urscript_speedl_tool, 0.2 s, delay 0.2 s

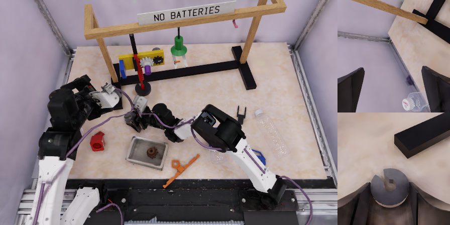R -200 942 506, -91 18 39, 39 0 92, 53. L -288 651 452, 15 35 93, 45 81 -38, 83. Camera 960, -3 87 49, 100 4 0

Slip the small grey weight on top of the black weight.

speedl(in_tool([0.128, -0.004, -0.033, -0.11, 0.01, 0.01]), a=5) # right
rq_move(220) # right
speedl(in_tool([0.000, -0.002, 0.000, 0.00, 0.00, 0.00]), a=5) # left
rq_move(12) # left
